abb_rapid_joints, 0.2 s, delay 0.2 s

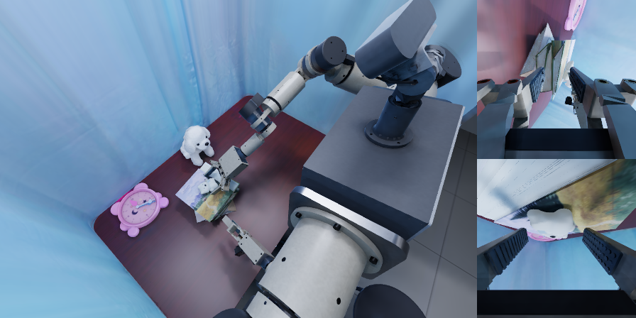R joints -146 -122 157 -62 94 29 -136, 385 157 122, 33 66 -67, -88 47 2, 75. L joints 127 92 103 120 8 -4 74, 230 213 118, 91 -18 -38, 41 27 87, 38. Camera 76 353 821, 35 -43 -83, -77 -64 0
T_ROB_R: MoveAbsJ [-145.6,-122.2,156.7,-61.5,94.3,28.7,-136.1], vmax, fine, tool0;
T_ROB_R: g_MoveTo 75.1;
T_ROB_L: MoveAbsJ [127.1,92.1,103.0,119.5,7.6,-4.3,74.3], vmax, fine, tool0;
T_ROB_L: g_MoveTo 37.8;

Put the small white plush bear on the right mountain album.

T_ROB_R: MoveAbsJ [-135.0,-118.7,159.4,-73.1,92.8,28.6,-125.7], vmax, fine, tool0;
T_ROB_R: g_MoveTo 75.5;
T_ROB_L: g_MoveTo 38.5;
